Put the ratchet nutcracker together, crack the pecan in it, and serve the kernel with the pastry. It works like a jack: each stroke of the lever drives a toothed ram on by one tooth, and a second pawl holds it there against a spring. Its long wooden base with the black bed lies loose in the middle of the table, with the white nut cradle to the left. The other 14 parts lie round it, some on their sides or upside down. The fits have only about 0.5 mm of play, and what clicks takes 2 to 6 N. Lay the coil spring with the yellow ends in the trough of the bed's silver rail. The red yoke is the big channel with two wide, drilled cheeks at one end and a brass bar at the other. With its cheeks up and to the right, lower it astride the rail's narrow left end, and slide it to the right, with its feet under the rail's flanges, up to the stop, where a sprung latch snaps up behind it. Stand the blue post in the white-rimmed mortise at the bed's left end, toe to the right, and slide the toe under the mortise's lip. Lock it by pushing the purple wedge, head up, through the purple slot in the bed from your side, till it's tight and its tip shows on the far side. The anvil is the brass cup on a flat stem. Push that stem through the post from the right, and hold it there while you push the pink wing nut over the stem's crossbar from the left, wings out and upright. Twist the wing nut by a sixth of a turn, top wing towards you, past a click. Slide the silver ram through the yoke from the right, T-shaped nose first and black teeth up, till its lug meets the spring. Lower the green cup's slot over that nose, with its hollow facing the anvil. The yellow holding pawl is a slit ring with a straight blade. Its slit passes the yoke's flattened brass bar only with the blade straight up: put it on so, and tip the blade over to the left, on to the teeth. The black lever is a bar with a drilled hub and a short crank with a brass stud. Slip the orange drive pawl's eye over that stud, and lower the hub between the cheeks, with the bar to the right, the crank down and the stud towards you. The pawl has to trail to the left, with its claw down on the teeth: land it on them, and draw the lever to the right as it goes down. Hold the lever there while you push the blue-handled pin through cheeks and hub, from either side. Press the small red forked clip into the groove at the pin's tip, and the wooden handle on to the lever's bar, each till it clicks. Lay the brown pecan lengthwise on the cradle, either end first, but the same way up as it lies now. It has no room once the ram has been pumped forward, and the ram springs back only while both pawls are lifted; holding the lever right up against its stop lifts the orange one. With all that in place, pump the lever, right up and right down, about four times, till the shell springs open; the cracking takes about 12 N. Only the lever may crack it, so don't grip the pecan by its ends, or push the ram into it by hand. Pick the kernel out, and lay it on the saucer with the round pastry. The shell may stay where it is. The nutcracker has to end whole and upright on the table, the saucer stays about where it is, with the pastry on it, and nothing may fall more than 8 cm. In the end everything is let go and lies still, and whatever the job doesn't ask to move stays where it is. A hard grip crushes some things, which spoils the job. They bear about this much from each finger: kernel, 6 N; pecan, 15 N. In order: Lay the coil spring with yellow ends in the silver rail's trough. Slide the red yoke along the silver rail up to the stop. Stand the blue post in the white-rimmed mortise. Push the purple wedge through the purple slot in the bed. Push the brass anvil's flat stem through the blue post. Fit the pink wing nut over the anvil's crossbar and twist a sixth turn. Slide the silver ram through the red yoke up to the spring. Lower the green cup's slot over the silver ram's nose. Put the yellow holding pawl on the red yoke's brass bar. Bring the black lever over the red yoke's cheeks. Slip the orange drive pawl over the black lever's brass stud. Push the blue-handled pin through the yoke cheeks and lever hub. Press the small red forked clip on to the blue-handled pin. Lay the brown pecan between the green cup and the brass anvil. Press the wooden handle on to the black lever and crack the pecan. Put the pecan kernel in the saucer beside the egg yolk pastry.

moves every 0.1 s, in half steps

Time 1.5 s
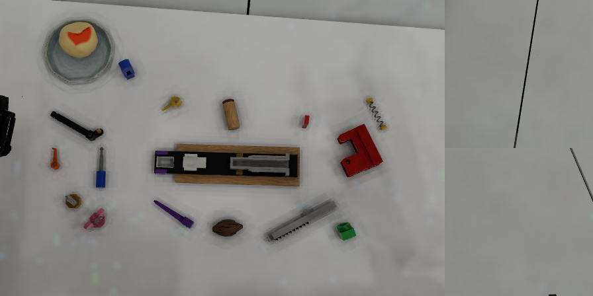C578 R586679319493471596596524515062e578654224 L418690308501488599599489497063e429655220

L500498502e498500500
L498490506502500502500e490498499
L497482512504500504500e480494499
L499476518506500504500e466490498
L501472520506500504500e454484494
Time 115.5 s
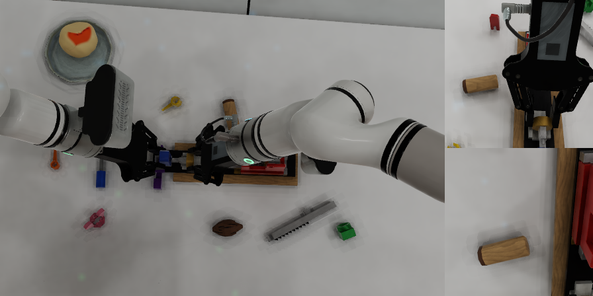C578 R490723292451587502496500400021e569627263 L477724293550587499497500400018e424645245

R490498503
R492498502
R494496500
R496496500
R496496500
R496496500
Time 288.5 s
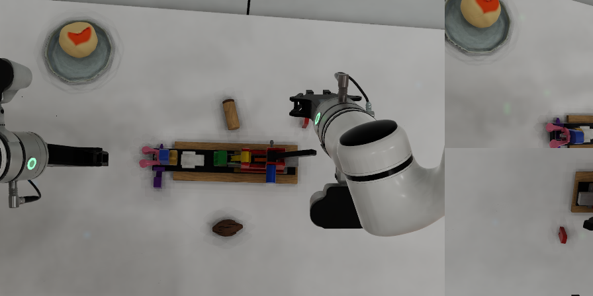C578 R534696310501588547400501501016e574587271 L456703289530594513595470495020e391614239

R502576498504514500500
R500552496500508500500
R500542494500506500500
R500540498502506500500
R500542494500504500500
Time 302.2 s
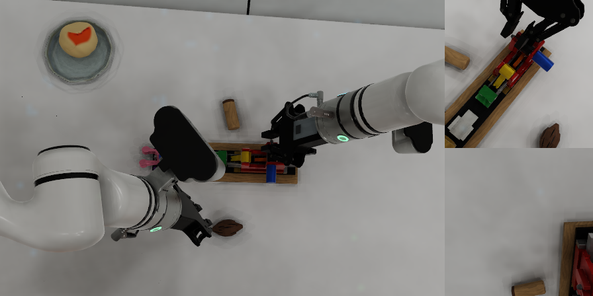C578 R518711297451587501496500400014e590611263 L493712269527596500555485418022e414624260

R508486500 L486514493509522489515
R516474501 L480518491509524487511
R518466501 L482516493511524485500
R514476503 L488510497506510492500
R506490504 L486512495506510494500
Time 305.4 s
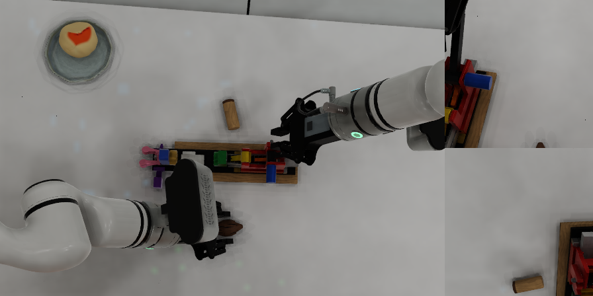C578 R521706297451587502496500400014e593607262 L502727267549587506511500401034e411632250

L508506500
L506502500
hold
L502500500500500500495
L502500500498500500495
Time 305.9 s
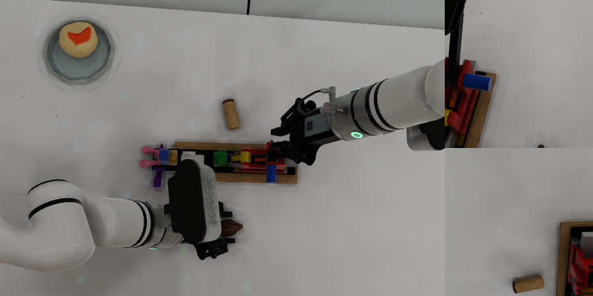C578 R521706297451587502496500400014e593607262 L503728267549587505511500401032e412633251

L502500500498500500494
L500500500500500500494
L500500498500500500494
L500500498500498500495
hold
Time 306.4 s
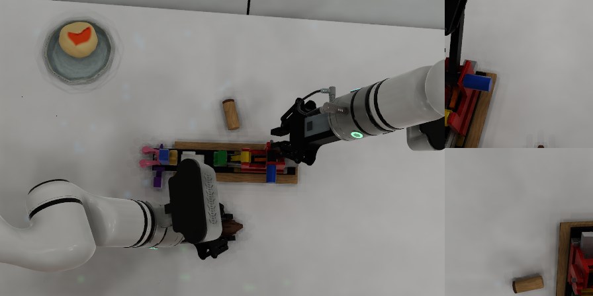C578 R521706297451587502496500400014e593607262 L503728267549587506511500401026e412633251

Le500494506
Le500494508
L498500502500502500507
L500502502
hold
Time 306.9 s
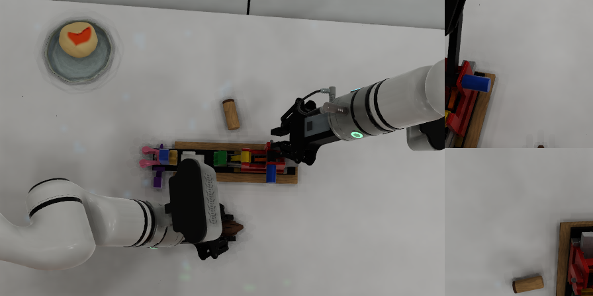C578 R521706297451587502496500400014e593607262 L503728267549587505511500401026e412632252

hold
hold
hold
hold
hold
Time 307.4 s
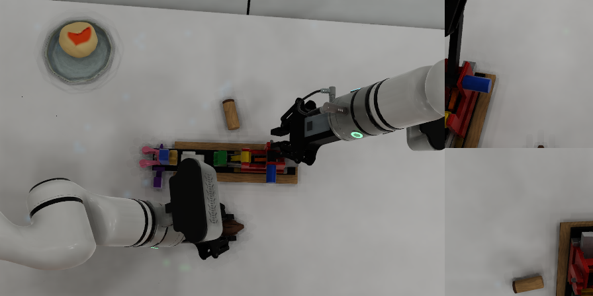C578 R521706297451587502496500400014e593607262 L504728267550587505511500401026e412631253

L498478500
L496454500
L489430529502504500500
L475424549502506500500
L470448570502508500500
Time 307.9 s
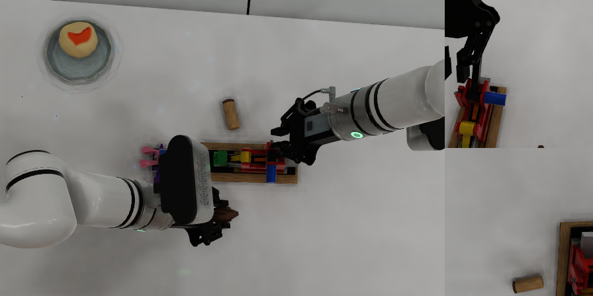C578 R521706297451587502496500400014e593607262 L500715273550587503506500400026e409623257

L468478570500508500500e502454530
L470490570498506500500
L486490541
L489502529496502498500
L486512531498506498500
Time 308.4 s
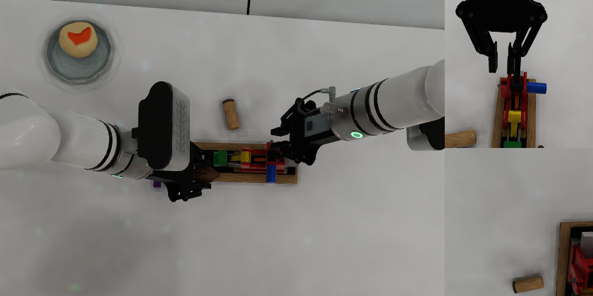C578 R521706297451587502496500400014e593607262 L494714287549587501500501400026e410618261

L486514535496502498500
L493510520496504498500
L497506516
L499504514
L502508508498502500500
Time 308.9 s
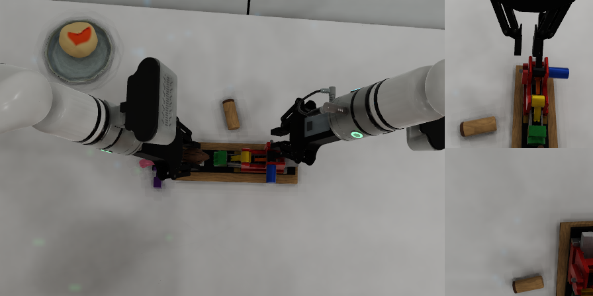C578 R521706297451587502496500400014e593607262 L490717293549587499498500400026e414622261

L506510502
L508510498
L506512498
L504512500
L506508498
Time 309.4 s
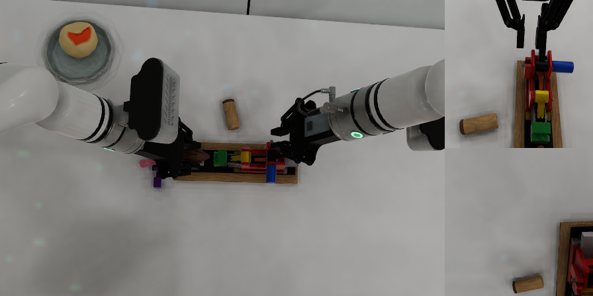C578 R521706297451587502496500400014e593607262 L490720294549587498497499400026e416624261

L506502498
L506498498
hold
L504498498e498508494
Le498508494
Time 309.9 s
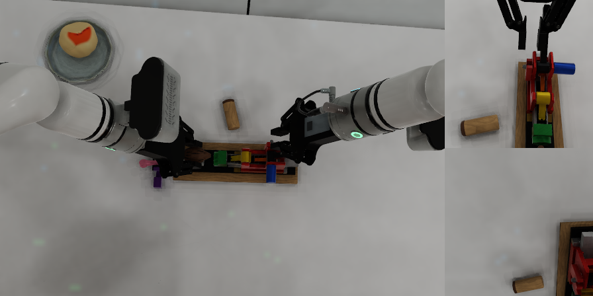C578 R521706297451587502496500400014e593607262 L491720294549587498498499400026e416624261

L502502496
hold
hold
hold
hold
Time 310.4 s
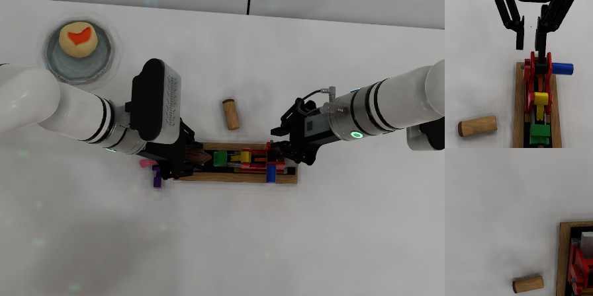C578 R521706297451587502496500400014e593607262 L491720293550587498497499400026e416625261

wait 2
L498502500
L498504498
L498508498
L500512500
L500514500
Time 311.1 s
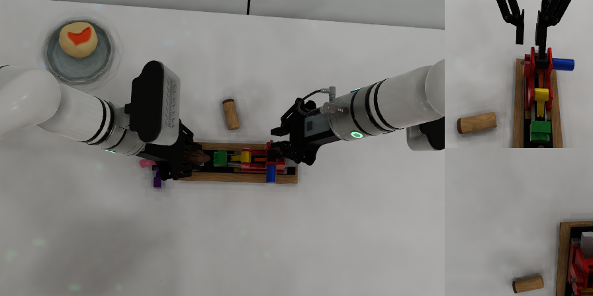C578 R521706297451587502496500400014e593607262 L490722293549587498497499400026e417626260

L502512500
L502508500
hold
hold
hold
